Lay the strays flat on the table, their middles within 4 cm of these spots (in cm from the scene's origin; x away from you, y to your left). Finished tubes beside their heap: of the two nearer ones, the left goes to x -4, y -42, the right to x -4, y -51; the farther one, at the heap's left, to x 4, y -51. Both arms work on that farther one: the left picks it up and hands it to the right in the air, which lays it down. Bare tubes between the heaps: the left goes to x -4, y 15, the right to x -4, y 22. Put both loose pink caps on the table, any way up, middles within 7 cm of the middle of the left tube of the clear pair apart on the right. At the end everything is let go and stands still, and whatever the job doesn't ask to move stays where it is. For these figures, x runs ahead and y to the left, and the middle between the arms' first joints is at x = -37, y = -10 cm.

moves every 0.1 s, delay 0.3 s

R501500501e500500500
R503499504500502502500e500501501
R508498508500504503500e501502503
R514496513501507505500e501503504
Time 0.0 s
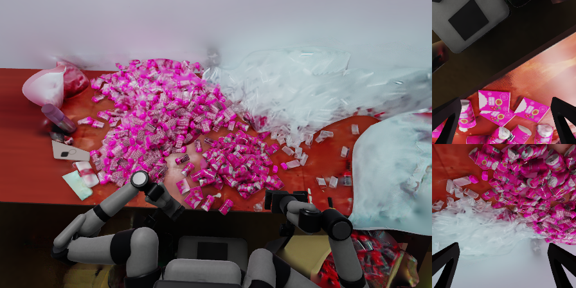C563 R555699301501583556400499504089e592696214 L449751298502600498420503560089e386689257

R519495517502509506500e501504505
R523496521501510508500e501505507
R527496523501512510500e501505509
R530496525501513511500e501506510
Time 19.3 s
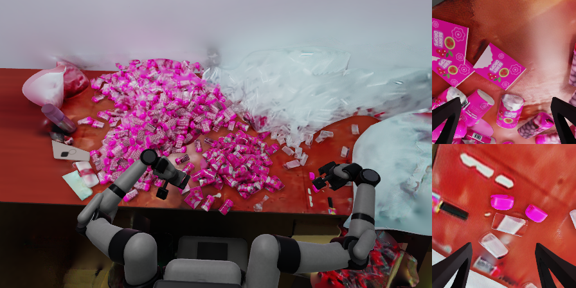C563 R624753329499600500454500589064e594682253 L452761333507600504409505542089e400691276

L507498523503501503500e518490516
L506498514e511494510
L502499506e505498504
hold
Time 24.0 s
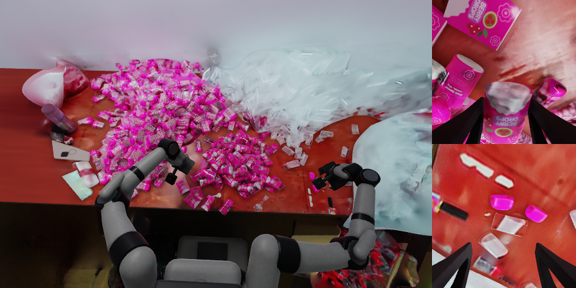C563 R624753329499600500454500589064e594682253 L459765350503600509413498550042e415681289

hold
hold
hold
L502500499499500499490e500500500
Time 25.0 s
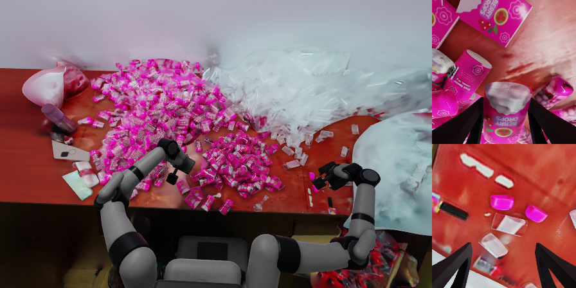C563 R624753329499600500454500589064e594682253 L463764348509599506412505548042e415680289

L547477480494497482490e499490499
L548473478492496481490e499489498
L547471476491495481490e499488498
L547467476490493481490e498487498
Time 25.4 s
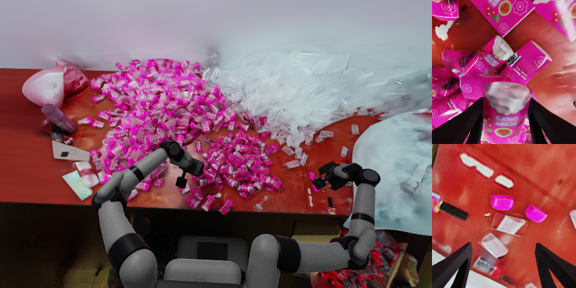C563 R624753329499600500454500589064e594682253 L479758341530595499414527544042e414677289

L545464475488492481490e498487497
L541463477487491482490e499487497
L537464479486490483490e499487497
L534464481485489484490e499487496
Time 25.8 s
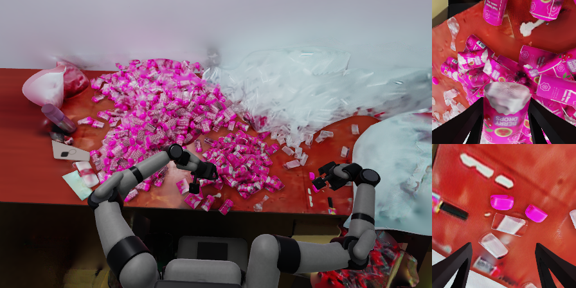C563 R624753329499600500454500589064e594682253 L498745331555583490422555529042e414672288

L529465484485488486490e498487496
L525468487484487487490e498487496
L520472490484487489490e499488496
L517476492484487491490e499489496
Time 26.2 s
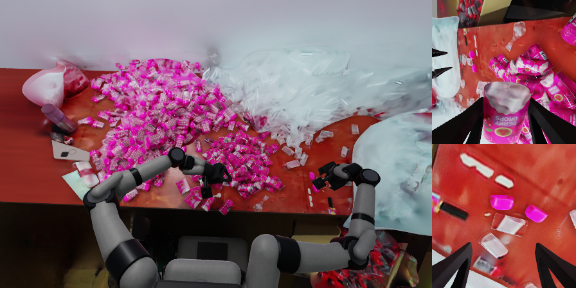C563 R624753329499600500454500589064e594682253 L512731322575564484435576503042e413667287

L514479494484487492490e499489496
L510483495485488494490e499490496
L507487497486489495490e499492496
L506490498487490496490e499493496
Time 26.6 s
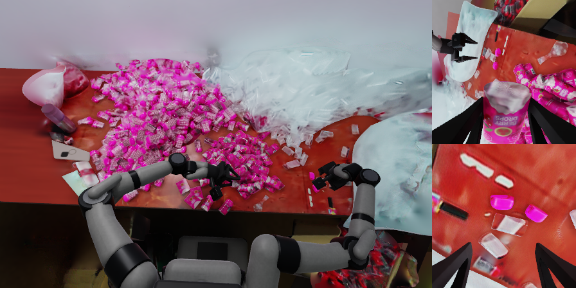C563 R624753329499600500454500589064e594682253 L520720319586549487449581472042e412662285

L504494497489491497490e499494497
L503496497491493498490e499495497
L502497497493495499490e500496498
L502498497496498500490e500497499
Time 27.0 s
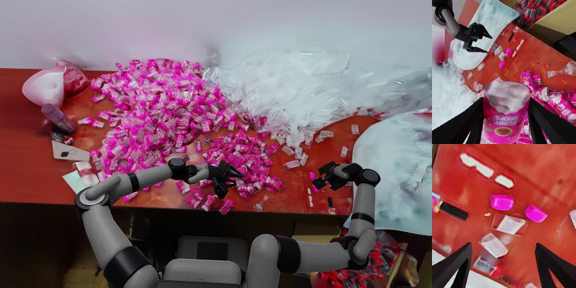C563 R624753329499600500454500589064e594682253 L523715319591542492461576448042e412659283

L502499496e500499500
L502500497
L502500497
L502500497
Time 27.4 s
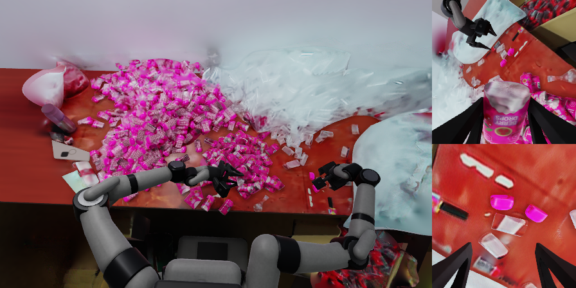C563 R624753329499600500454500589064e594682253 L523714319591540495465572440042e412658283

L502500497
L502500497
L501500498
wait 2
R496501500500500501500e500501500
R484506501500498505500e499504500
R468511501501496511500e499508501
R450515501501493517500e498512501
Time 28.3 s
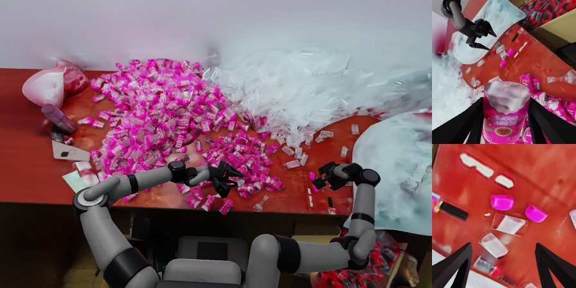C563 R623753329499600500454499589064e594682253 L523714318591540495465572440042e412657283

R434518500501491522500e496516501
R423516499502490526500e496520501
R416509497503490529500e495521499
R412502494504490533500e494523499
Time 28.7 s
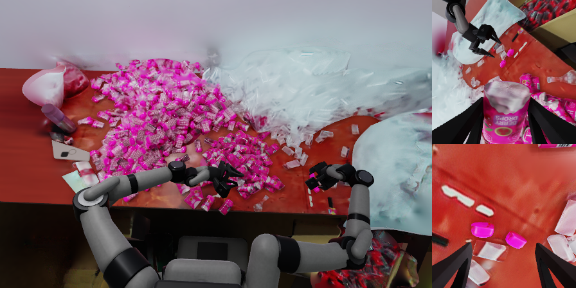C563 R609756330481598502450489586064e594685253 L523714318591540495465572440042e412657283

R411493491505491535500e493524498
R415484489505493537500e493525497
R422474488504494538500e491525497
R432468488504496538500e490526496
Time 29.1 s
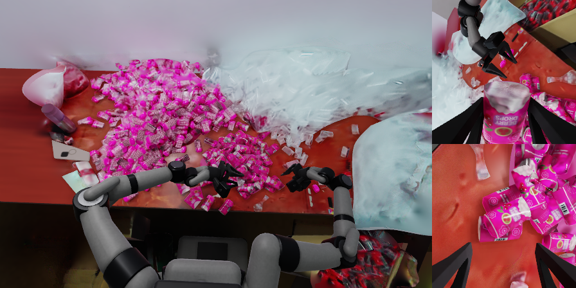C563 R574758330442581503449461577064e592693253 L523714318591540495465572440042e412657283

R443462488505497538500e490525495
R455460488504499537500e490523495
R467461491504501535500e490521494
R478462493503503532500e491520494
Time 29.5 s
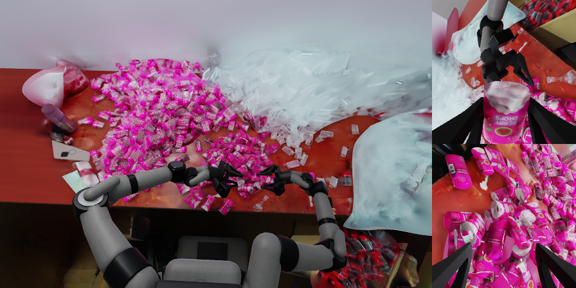C563 R544746328408539503474432569064e589703251 L523714318591540495465572440042e412657283

R486466495502504529500e492517493
R493472495502504525500e492515494
R498478497502504520500e493512495
R501484498501503515500e495509496
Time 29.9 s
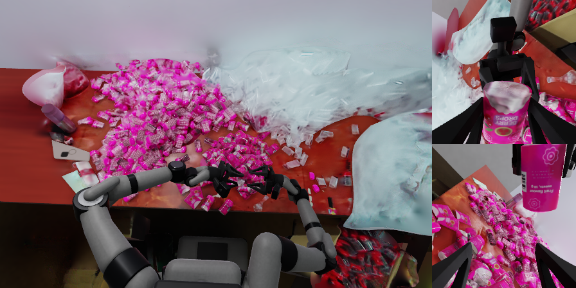C563 R531730325401491506510424564064e585711249 L523714318591540495465572440042e412657283

R501490499500502509500e497505498
R499497498500501503500e499502499
hold
hold
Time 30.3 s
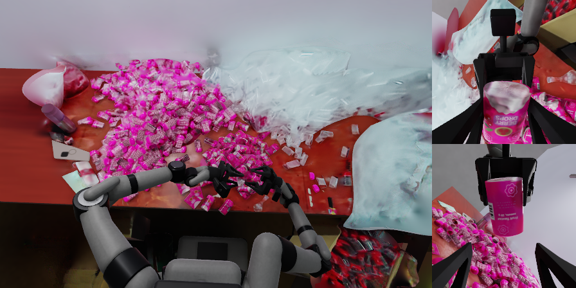C563 R531722324406466510533428561064e582716247 L523714318591540495465572440042e412657283

hold
hold
R492496500
R484492500
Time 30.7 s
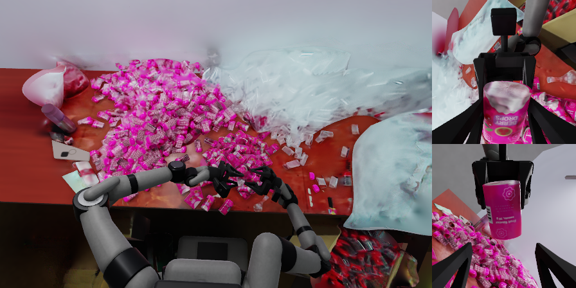C563 R530721324407464511535429561064e582716247 L523714318591540495465572440042e412657283

R484492501
R488494502e493513492
R489497502e491515492
R489498500
R491499500
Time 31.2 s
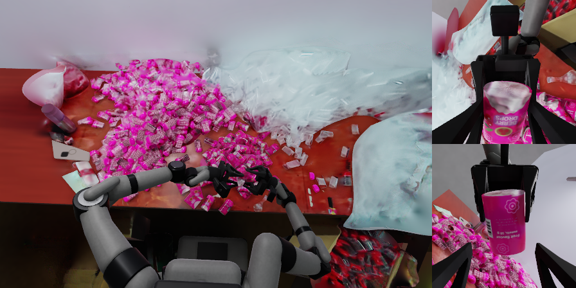C563 R525718324407464510534428560064e582717245 L523714318591540495465572440042e412657283

R495497503
R496497503
R495498502
R495497502e493509497
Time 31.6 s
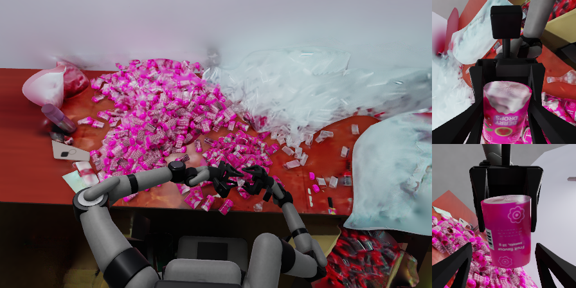C563 R521718323407464510534428561064e580721243 L523714318591540495465572440042e412657283

R495498502e493509497
R496499501
R498501501500500500468
R500500502500500500468
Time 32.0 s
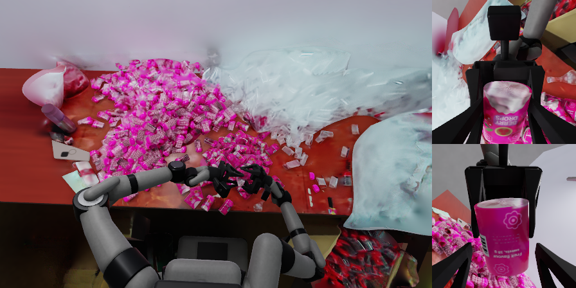C563 R519716324407464510535428561064e579723242 L523714318591540495465572440042e412657283

R500500501500500500481
R500500501500499500489
R500500501500499500489
R500501501500500499489
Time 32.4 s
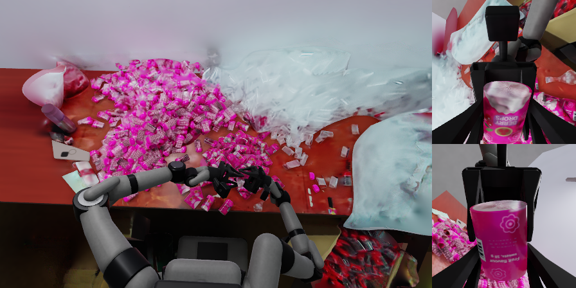C563 R519716324408463511535429560043e578724242 L523714318591541494464572440042e412657283

hold
hold
hold
hold
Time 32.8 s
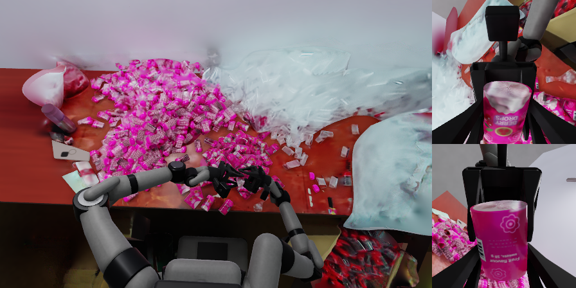C563 R518716324407464510535428561043e578724242 L523714318591541494464572440042e412658283

L500500500500500499523
L500500500500500499523
L500500500500500500517
hold
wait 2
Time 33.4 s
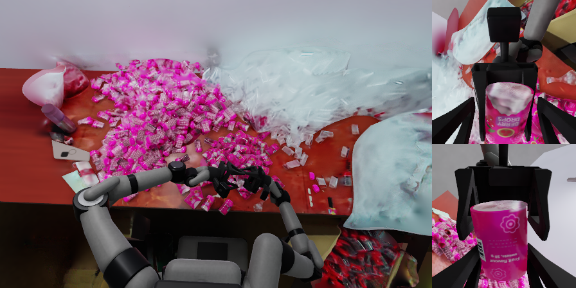C563 R518716324407464510534428561043e578724242 L523714318591540494465572440062e412658283

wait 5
R513506500500500499490
R527513500500500498490
R530515500500500497490
R528514502501499492490
R528517504501499488490e505493504
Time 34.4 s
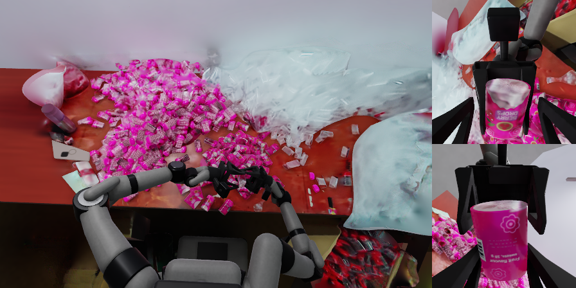C563 R522718324407464511535428561043e578723243 L523714318591540494465572440063e412658283

R525514505500500489490e503496502
R524514505500500488490
R524519504499499484490
R526517506499500481490
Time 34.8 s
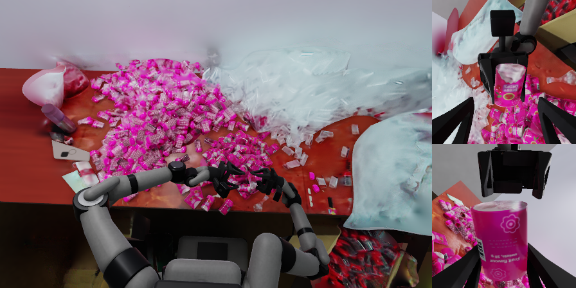C563 R534725325404476510525425561043e582718245 L523714318591540494465572440063e412658283

R524513506500500481490
R523513506500499481490
R521514505499499481490
R520514505499499481490
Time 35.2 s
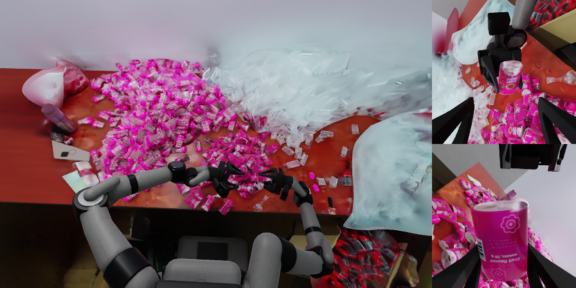C563 R543732326401497510509423563043e584714246 L523714318591540494465572440063e412658283

R521513506500500481490
R520512506500500481490e508479508
R519511506499500482490e508478508
R520510505500499481490
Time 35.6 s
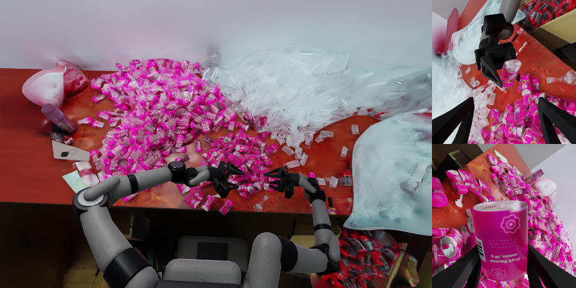C563 R550738327402520508490424565043e587710248 L523714318591540494465572440063e412658283

R519511505500499482490
R519511505499500482490
R518510506500500482490
R518510506500500482490e505486502
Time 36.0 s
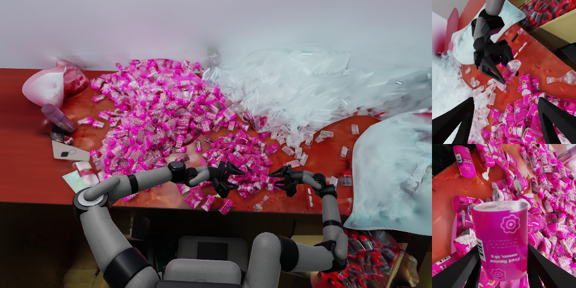C563 R558744328411546507469431566042e589703250 L523714318591540494465572440063e412658283

R518512505499500482490e505486502
R519510505500499481490
R518511505500499482490
R520512506500500482490
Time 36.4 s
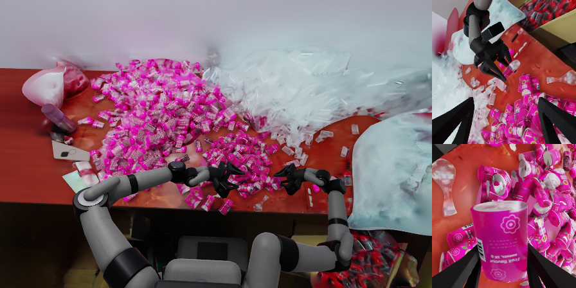C563 R567750330429570505451445567042e591699251 L523714318591540494465572440063e412658283

R520514505499500482490
R520513505499500482490
R520515505499500482490e500496503
R521516506500499482490e499498504
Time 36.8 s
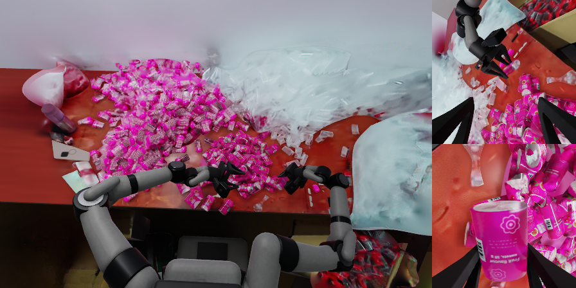C563 R575756331450586503437461568042e592697251 L523714318591540494465572440063e412658283

R522515507500499482490
R524517508500500483490
R524520509500500485490
R518513508500500490490
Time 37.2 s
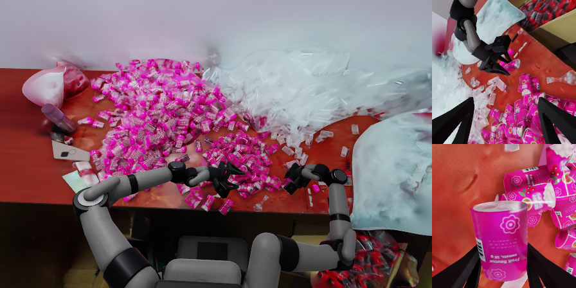C563 R585763332475597501429481568042e592697252 L523714318591540494465572440063e412658283

R517515507500500494490
R520519508501499494490
R519522507501500495490
R505515506
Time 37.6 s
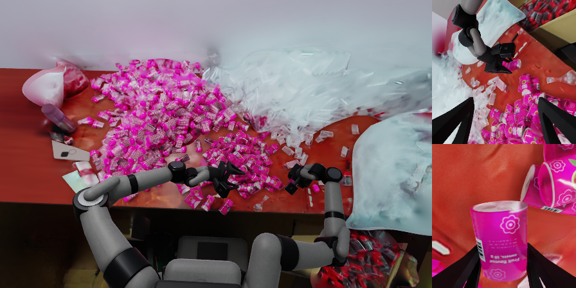C563 R593770333492600499427495568042e589700254 L523714318591540494465572440063e412658283

R497508506
R498502505501499500515
R499499503500500500515
R500498502500500500511
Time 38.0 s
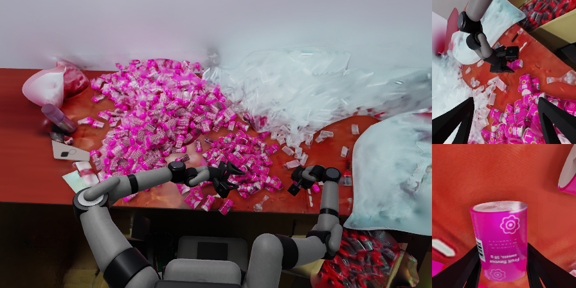C563 R600779334499600498427501568042e585704259 L523714318591540494465572440063e412658283

R499499502
R498499501
hold
R500487500
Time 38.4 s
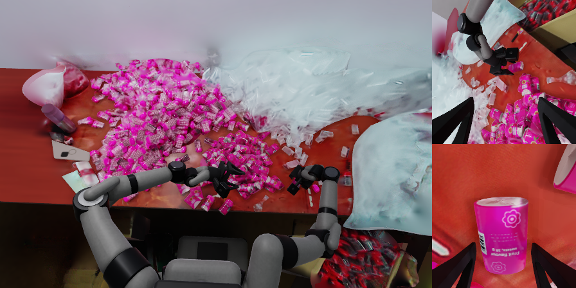C563 R600779335499600499426500568055e584704260 L523714318591540494465572440063e412658283

R501475500
R503462500500500499505
R504457499500501499505
R503454499
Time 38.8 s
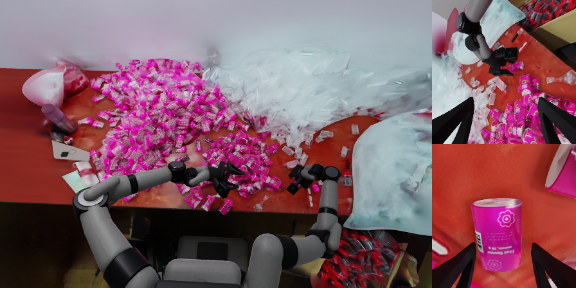C563 R599776336498600499426499567055e585703260 L523714318591540494465572440063e412658283

R505453499e515460494
R504472499e509471498
R504487502
hold
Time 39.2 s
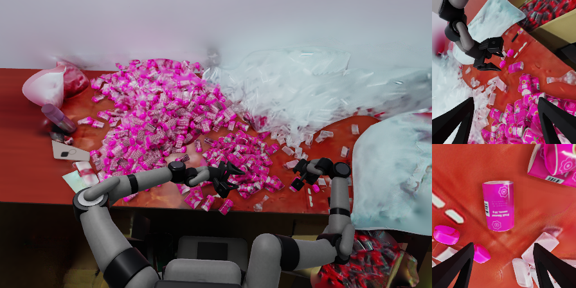C563 R599761336498600500426498568060e590695256 L523714318591540494465572440063e412658283

R498502500
R498502500
R498502500
R498502500
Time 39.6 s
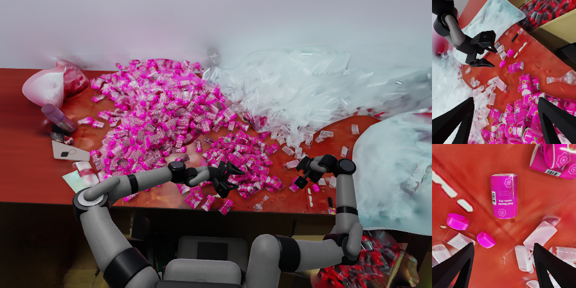C563 R601753336500600499426501567060e592687255 L523714318591540494465572440063e412658283

R498501500
hold
hold
hold
hold
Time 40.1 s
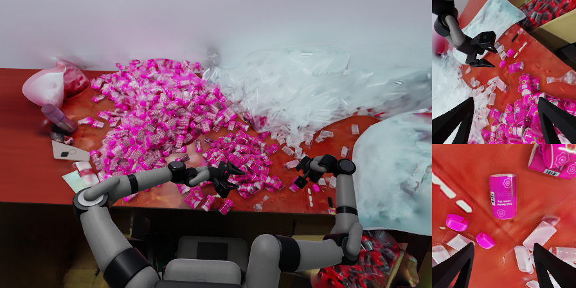C563 R601753336500600499427500568060e592688255 L523714318591540494465572440063e412658283

L500500502500499500500e500500500
L500501509498496499500e501501501
L499502519496492498500e503503503
L498504530494487498500e504504505
L497506537492484497500e506506507
L496508543490482496500e508507508
L492511550489479496500e510508509
L488514554488476496500e511509510
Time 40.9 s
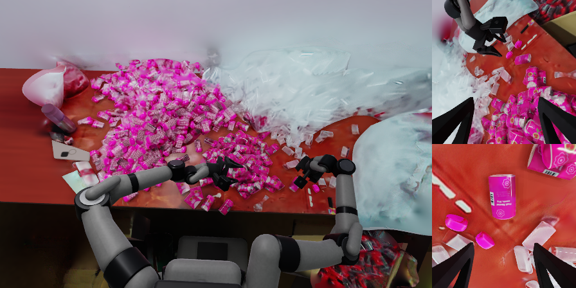C563 R600753336499600499427500568060e592688255 L523714325592539502473569433063e412658283

L484517556487474496500e512509510
L479522557486473497500e513510510
L475525555485472497500e514511511
L471528553485471497500e515511510
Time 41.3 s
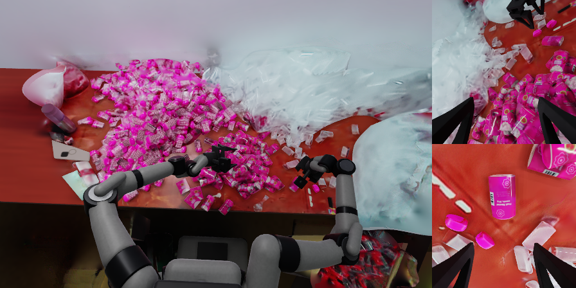C563 R600753336499600499427500568060e592688255 L519719348589536527503556417063e417661287

L468529549485470497500e516511510
L465531543484470497500e516511510
L465533535483471497500e516511509
L465534528483471497500e517511508
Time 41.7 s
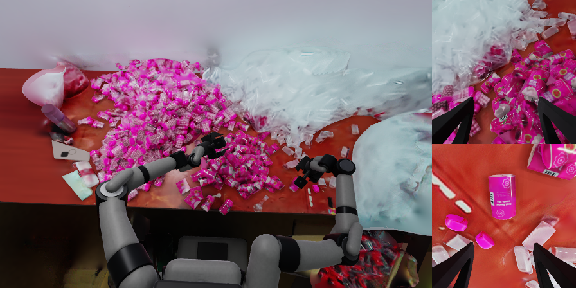C563 R600753336499600499427500568060e592688255 L507730371573542554540537416063e422665291

L467534520484473497500e517511508
L470533513484475497500e516510507
L472533506484476497500e516510506
L476530501484478496500e515509505
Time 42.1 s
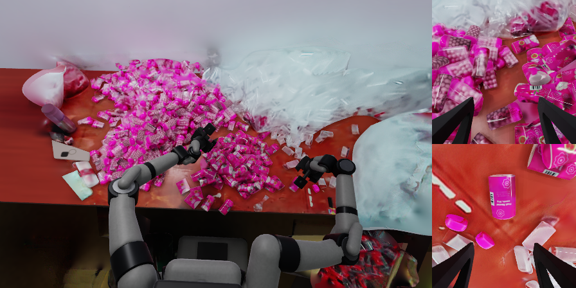C563 R600753336499600499427500568060e592688255 L492743386548555568574516435063e428669294

L482527497485481497500e515508505
L485524495487483497500e514508504
L490520494488485497500e512507503
L493517493489488497500e510506503
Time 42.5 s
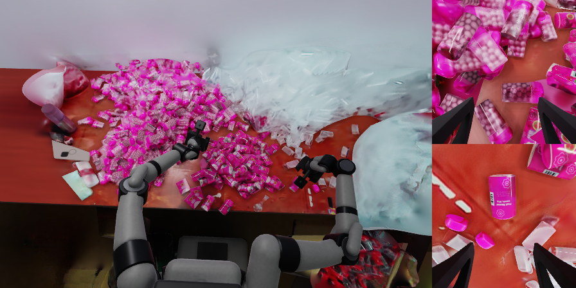C563 R600753336499600499427500568060e592688255 L480756389527570566592501461063e434673296

L496513493492490497500e508504502
L497509495494493498500e506503501
L499506497496496499500e504502501
L499504497e502501500
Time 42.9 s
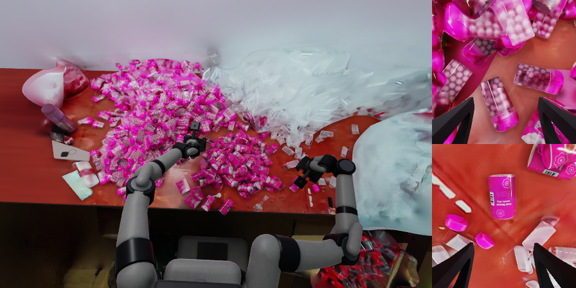C563 R600753336499600499427500568060e592688255 L475763387517579559598493481063e439675297

hold
hold
hold
hold
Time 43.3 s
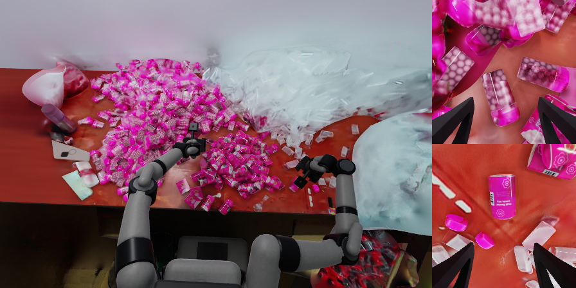C563 R600753336499600499427500568060e592688255 L474765386516581556599491486063e440676297

hold
hold
hold
hold
L500506502503500500506
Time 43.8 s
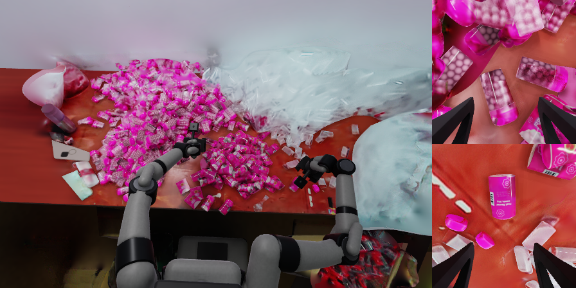C563 R600753336499600499427500568060e592688255 L474765386516581556599490487063e440676297

L499512503505500500506
L498517501506501500500
L498519500506501500500
L499517500503501500500e510508500
L500516500e514506501
L504513501
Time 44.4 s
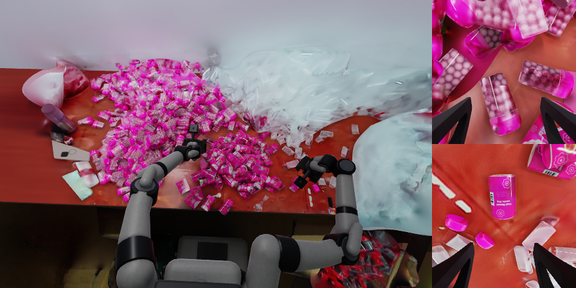C563 R600753336499600499427500568060e592688255 L474768387515578561599490487068e440679297

L505507502
L503508501
L501509501
L501505501501501500460
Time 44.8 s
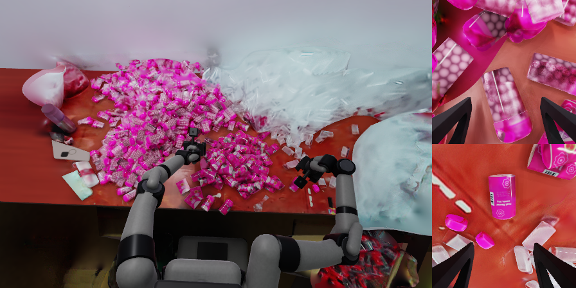C563 R600753336499600499427500568060e592688255 L473775387515577562599491487068e444682297

L503502500501501500460
L502499501501501500473
L501499501501501500491
L501500501501501500491
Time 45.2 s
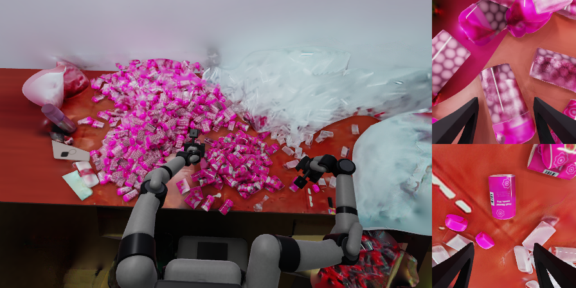C563 R600753336499600499427500568060e592688255 L473778387515577562599491487046e446684297

L501499501501501500491e504498500
L502494500
L502488500
L500484500
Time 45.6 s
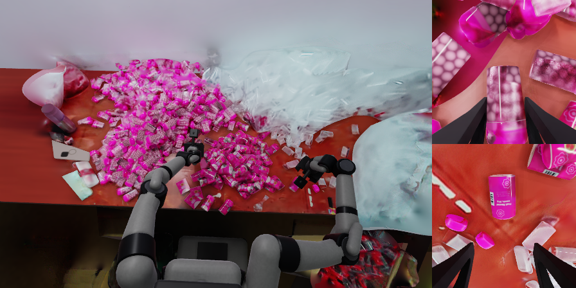C563 R600753336499600499427500568060e592688255 L473778387515576563599491486036e446684297

L495483501
L490485500
L492491500
L495492499
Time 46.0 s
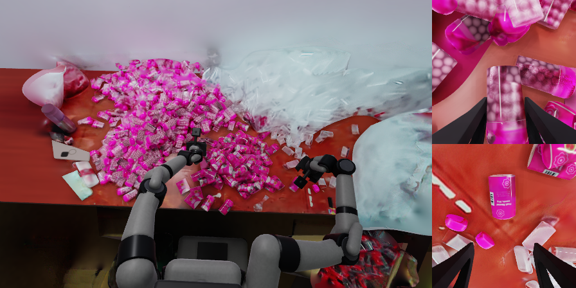C563 R600753336499600499427500568060e592688255 L477773387518575563598489484036e445681297

L496490498
L495486499
L494484500
L494485499
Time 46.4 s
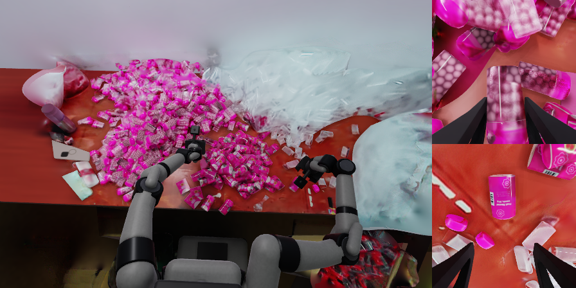C563 R600753336499600499427500568060e592688255 L476769387518575563598490485036e443678297

L494492498
L494498499
L494502498
L495503497
